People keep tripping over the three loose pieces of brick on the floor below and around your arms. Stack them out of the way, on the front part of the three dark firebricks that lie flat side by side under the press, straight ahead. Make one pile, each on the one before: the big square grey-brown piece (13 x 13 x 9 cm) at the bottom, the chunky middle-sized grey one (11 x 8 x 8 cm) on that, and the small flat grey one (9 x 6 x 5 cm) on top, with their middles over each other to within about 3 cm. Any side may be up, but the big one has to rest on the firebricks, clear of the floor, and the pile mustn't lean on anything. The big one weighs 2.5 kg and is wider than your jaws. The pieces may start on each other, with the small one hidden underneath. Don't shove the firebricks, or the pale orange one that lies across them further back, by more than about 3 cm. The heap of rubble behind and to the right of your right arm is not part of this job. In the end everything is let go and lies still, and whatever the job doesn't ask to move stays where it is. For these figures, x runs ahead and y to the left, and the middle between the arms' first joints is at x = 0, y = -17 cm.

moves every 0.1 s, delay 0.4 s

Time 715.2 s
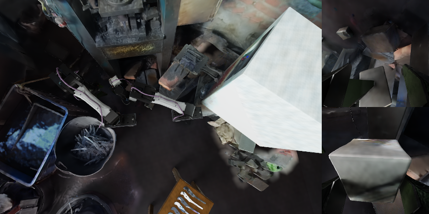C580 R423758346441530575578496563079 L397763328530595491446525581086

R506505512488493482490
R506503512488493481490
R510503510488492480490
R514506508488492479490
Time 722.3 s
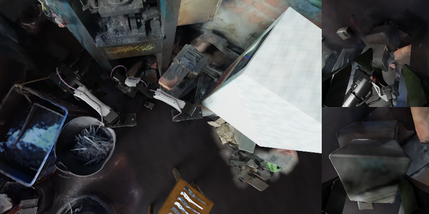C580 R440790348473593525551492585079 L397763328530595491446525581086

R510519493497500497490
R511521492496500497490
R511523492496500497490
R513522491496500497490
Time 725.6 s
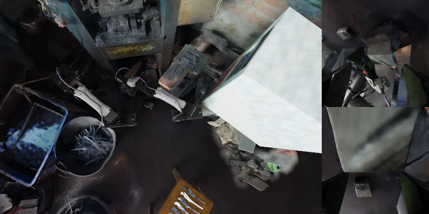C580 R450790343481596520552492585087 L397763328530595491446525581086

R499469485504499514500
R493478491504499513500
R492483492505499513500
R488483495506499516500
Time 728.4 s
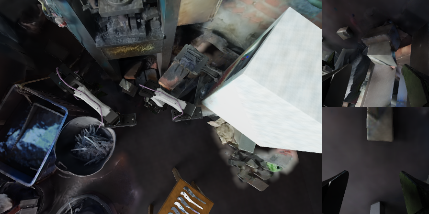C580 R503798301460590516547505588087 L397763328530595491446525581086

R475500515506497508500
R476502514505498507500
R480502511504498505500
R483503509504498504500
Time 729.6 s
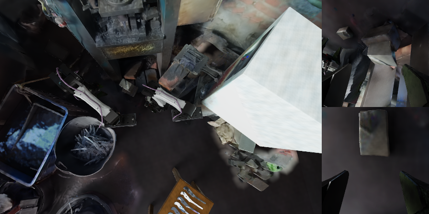C580 R500807305451585520547507588087 L397763328530595491446525581086

R494499504
R495498503
R497498502
R497498502
R497498502
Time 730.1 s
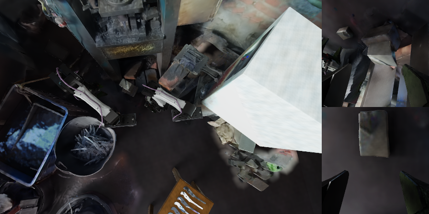C580 R500807305451585520547507588087 L397763328530595491446525581086

R497498502
R497498502
R498498502
R498498502
R498498502
R498498502
R498499502
R498499502
R498499502
R498499502
R498499502
R498499502
R498499502
R498499502
R498499502
R492508503
R486517504
R484527504
R491533499499500497500
R510533489497500493500
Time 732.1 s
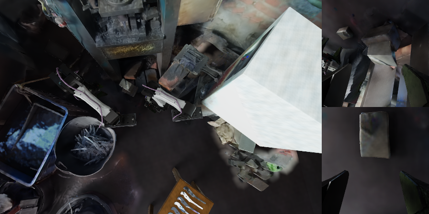C580 R499807305451585520547506588087 L397763328530595491446525581086

R519533486495501491500
R520531487495502492500
R516530489496502493500
R513527490497502494500
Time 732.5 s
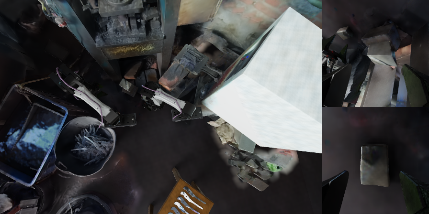C580 R486811312444580523545506589087 L397763328530595491446525581086

R517522488497502494500
R519522488496502494500
R519521488496502494500
R518522489496502495500
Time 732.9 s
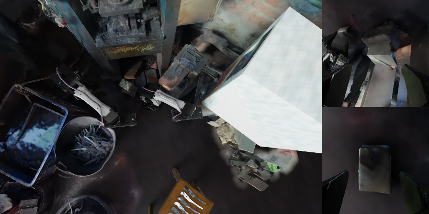C580 R485816312447582522545505589087 L397763328530595491446525581086

R517522489496502495500
R517523489496502495500
R519520488496502495500
R520518487496502495460
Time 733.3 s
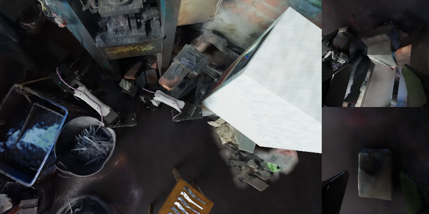C580 R484819312447582522545505589087 L397763328530595491446525581086

R522515486496502495460
R521515487497502495460
R521515486496501495460
R521515486496501495460
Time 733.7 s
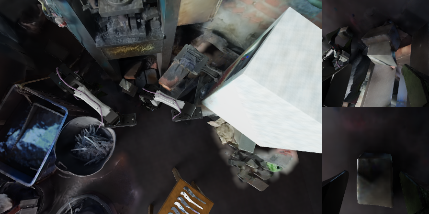C580 R483821313447582522545505589080 L397763328530595491446525581086

R520515486496501495460
R520515486496501495490
R520514486496501495490
R520515486496501495490
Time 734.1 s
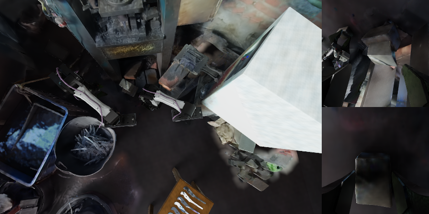C580 R483821313448582523545504589060 L397763328530595491446525581086

R520515486496501495490
R520514486496501495490
R520514486496501495490
R520515486496501495490
R520515486496501495490
R513508489496501495490
R506501493496501495490
R507501493496501495525
R506501493496501495525
R505501494496501496523
R499497498
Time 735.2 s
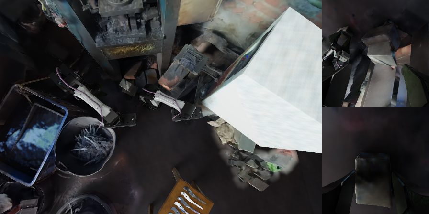C580 R483821313447582523546504589060 L397763328530595491446525581086

R496496500
R495495501
R494495503
R495497502
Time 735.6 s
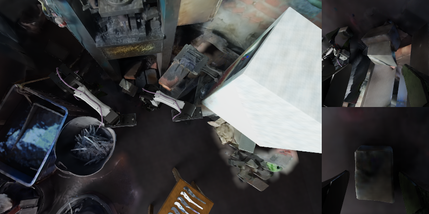C580 R486823311451585521546505588084 L397763328530595491446525581086

R497499501
R499501500
R500501500
R502503498
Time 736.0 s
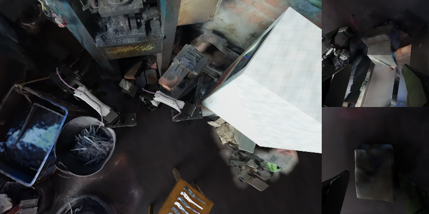C580 R486823311452585520547506588084 L397763328530595491446525581086

R505504497
R506506496
R506506496
R506506497
R507506496
R507506496
R507506496
R507506496
R507505496
R503503498
hold
R497499501
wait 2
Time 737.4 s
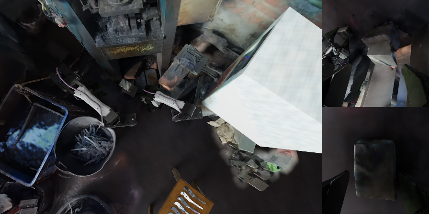C580 R488824309452585520547506588084 L397763328530595491446525581086

hold
hold
R500503501
R499505502
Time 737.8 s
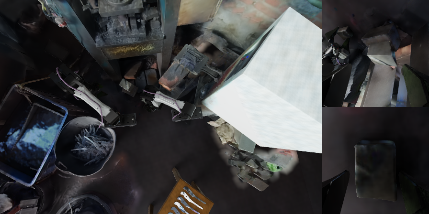C580 R487824309451585521547506588084 L397763328530595491446525581086

R499507502
R499506502500500499494
R501504501499500498494
R503503500
R504503499
R504503499
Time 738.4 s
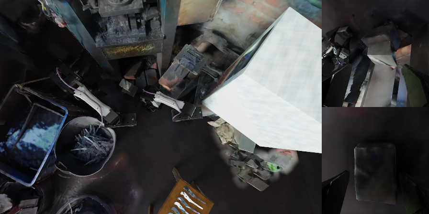C580 R487825310450584521547506588083 L397763328530595491446525581086

R504503499
R504503499499500498460
R504502499500500498460
R502501499499499499460
R502501499499499499460
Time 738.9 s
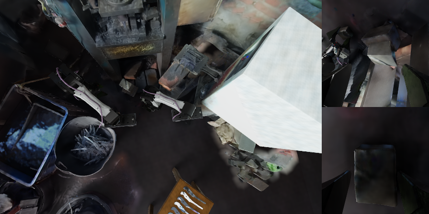C580 R486825310450584521547506588079 L397763328530595491446525581086

R502501498499499499460
R501501498499499499460
R501501498
R501501498
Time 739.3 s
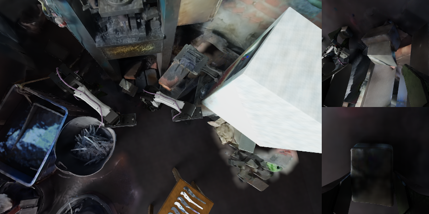C580 R487826310451585522547505588063 L397763328530595491446525581086

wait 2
R500488500
R499476500
R496457502
R488438507502500502490
R465422521506501509490
R447433530510501515490
R444452533511501516490
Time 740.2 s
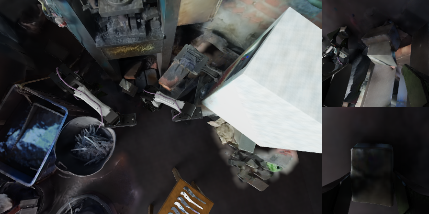C580 R492825308456588519547505588064 L397763328530595491446525581086

R454450528510502514490
R460440527509502510490
R458425530509503509490
R454437532509503511490
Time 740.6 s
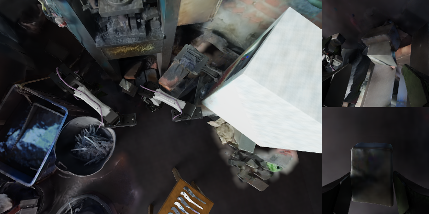C580 R495811306461591516548505588064 L397763328530595491446525581086

R449438537510503512490
R452438538510504510490
R455433539509504506490
R461443534508504507490
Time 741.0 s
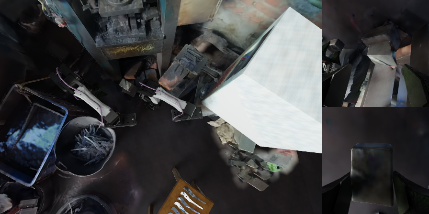C580 R491800308461591516548505588064 L397763328530595491446525581086

R458441537509504508490
R456440541509504507490
R463449537508504506490
R455440543510505509490
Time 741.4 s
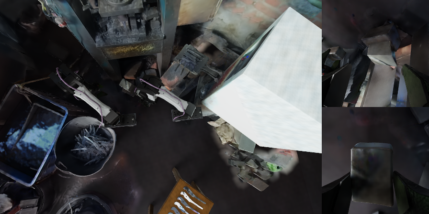C580 R482787314459589519548503588064 L397763328530595491446525581086

R460449538510504510490
R454446543510504509490
R458453539510504509490
R449447547511504510490
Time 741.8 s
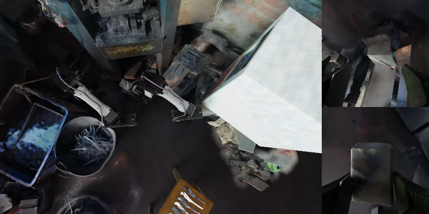C580 R477778318461590520549502587064 L397763328530595491446525581086

R455449542511504511490
R461453537511504511490
R457454541511504511490
R450454547511504510490
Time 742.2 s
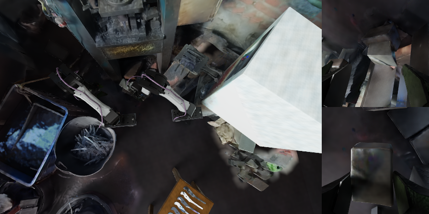C580 R471773322462590520550501586064 L397763328530595491446525581086

R450455546511504511490
R448458548512504512490
R454468545511504509490
R455476545509504506490
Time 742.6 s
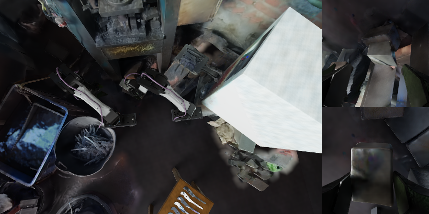C580 R467770326464591521551501586064 L397763328530595491446525581086

R453480547509504506490
R457487545509503506490
R463490541508503506490
R468492537508503506490
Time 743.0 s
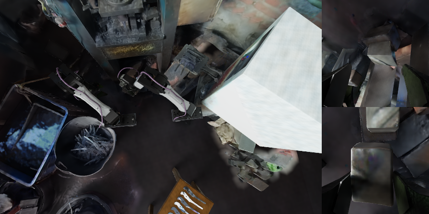C580 R455764335460588525552500585064 L397763328530595491446525581086

R471490534508502506490
R473484531509502507490
R473481530509502508490
R473479530510502509490
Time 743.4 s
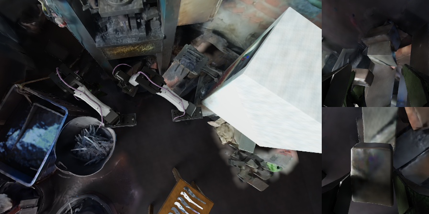C580 R446767342460588526553499585064 L397763328530595491446525581086

R472480530510502509490
R473480530510502509490
R473480530510502509490
R474480530510502509490
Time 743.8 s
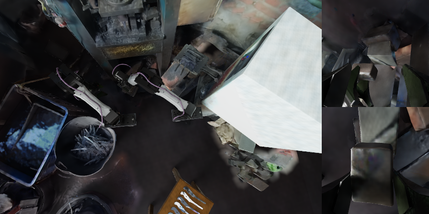C580 R445772343463589525554499584064 L397763328530595491446525581086

R474479530510502510490
R474476529510502510490
R475473529510502510490
R474471529511501510490
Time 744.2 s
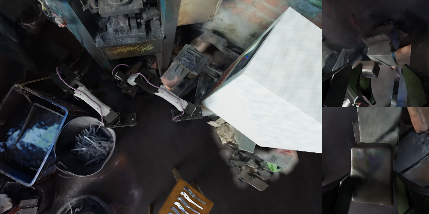C580 R443775344463590524554499584064 L397763328530595491446525581086

R473470529511501510490
R473470529511501510490
R473470529511502510490
R475472527510502510490
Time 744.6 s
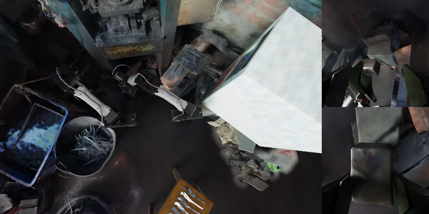C580 R444777344463590524554499584064 L397763328530595491446525581086

R480477521508501509490
R484481516506501507490
R486484511505500506490
R487485507504500505490
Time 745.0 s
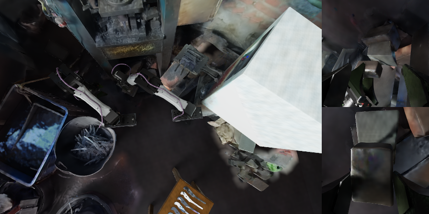C580 R441775347462588527554498584064 L397763328530595491446525581086

R488486505503500505490
R491488503502500503490
R493489502
R494490501
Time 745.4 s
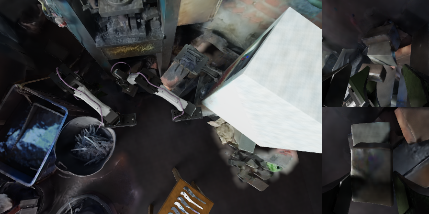C580 R440773350459586531555496583064 L397763328530595491446525581086

R494490501
R495493501
R496497502
R497501501
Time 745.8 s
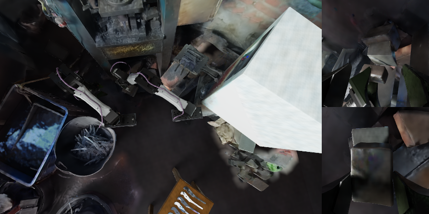C580 R439772351458585532555496583064 L397763328530595491446525581086

R499506500
R500511500500500501490
R501513499
R502517498
R503521496
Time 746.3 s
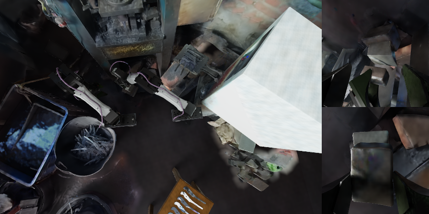C580 R437771352457584533555496583064 L397763328530595491446525581086

R504522496
R505526495
R507530495
R509535493497500498490
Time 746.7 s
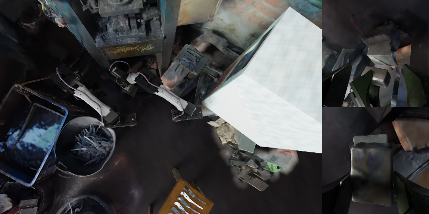C580 R436770353455582534556496583064 L397763328530595491446525581086

R511539492497500497490
R513544490497500497490
R514548488496499496490
R515550488496499496490
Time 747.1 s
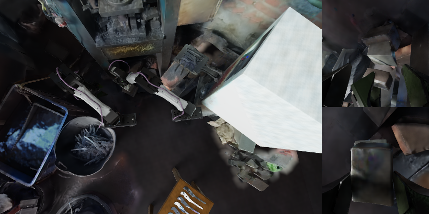C580 R434768354453581535556496583064 L397763328530595491446525581086

R516550487496499495490
R515548487496499496490
R514547488496499496490
R513546489496499497490
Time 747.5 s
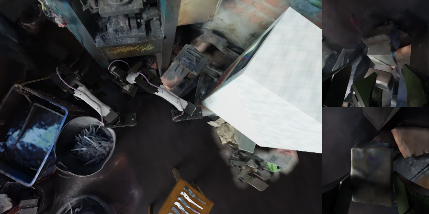C580 R433769355452580536556496583063 L397763328530595491446525581086

R513546489496499497490
R514544488496499497490
R515542487496499496490
R515540487496499496490
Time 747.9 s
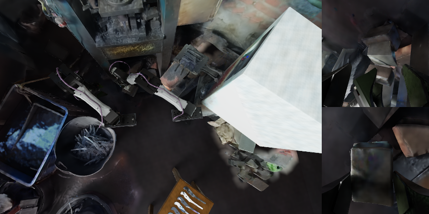C580 R433772354452580536556496583063 L397763328530595491446525581086

R514539487496499496490
R515539487496499496490
R515539487496499496490
R516538487495499496490
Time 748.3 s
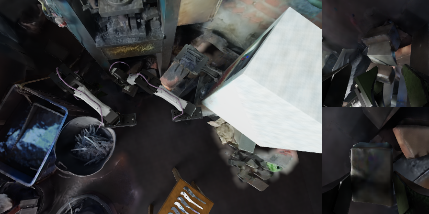C580 R433773355452580536556496583063 L397763328530595491446525581086

R514532488495499496490
R510520491497500497490
R510516491497500496460
R510516491497500496460
R511515492497500496460
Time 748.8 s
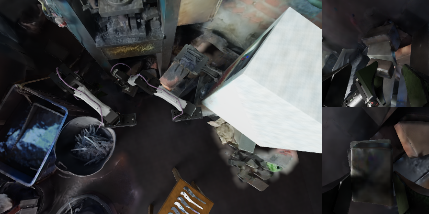C580 R434779354452580536556496583063 L397763328530595491446525581086

R508510494497500496490
R506505495497500496490
R504500496497500496490
R503495496497500496490
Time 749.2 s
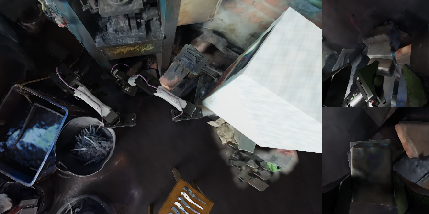C580 R434779354452580536556496583062 L397763328530595491446525581086

R505490496497500497490
R507485495497500497490
R510482494497500497490
R513479491497500497490
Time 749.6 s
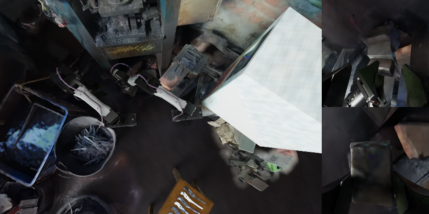C580 R434779354452580536556496583062 L397763328530595491446525581086

R515478490497500496490
R514478491497500496490
R510477494498500497490
R508477496
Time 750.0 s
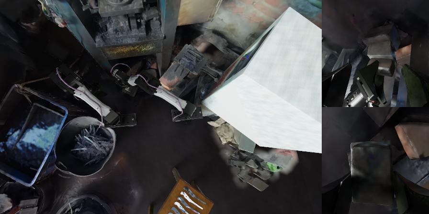C580 R434779354452580535555497583062 L397763328530595491446525581086

R508477496
R506477498
R505477499
R503476500
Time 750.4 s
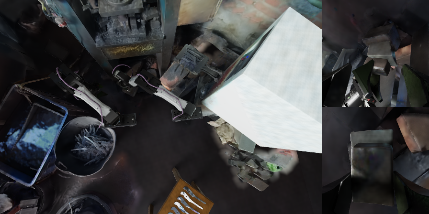C580 R438780351453581534555497584062 L397763328530595491446525581086

R503476500
R503477500
R503477500
R501476501
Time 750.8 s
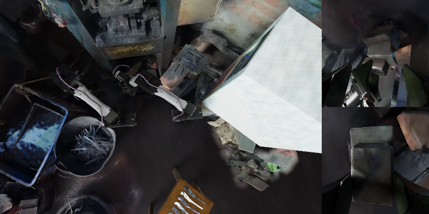C580 R439780350453582534555497584062 L397763328530595491446525581086

R497476504
R492477507502501502490
R487478510504501504490
R485479512504501506490
R486484510504501505490
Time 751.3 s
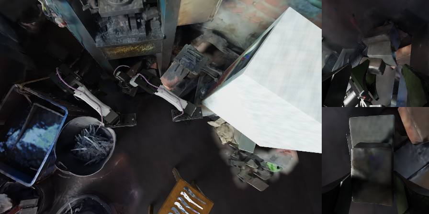C580 R442780348457585531555497584062 L397763328530595491446525581086

R489490507503500504490
R493496506502500503490
R494498505502500503490
R494498505502500503490
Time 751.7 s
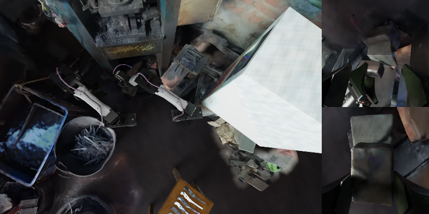C580 R442776348457585531555497584062 L397763328530595491446525581086

R494502504502500503490
R495505504
R497507503
R499511502
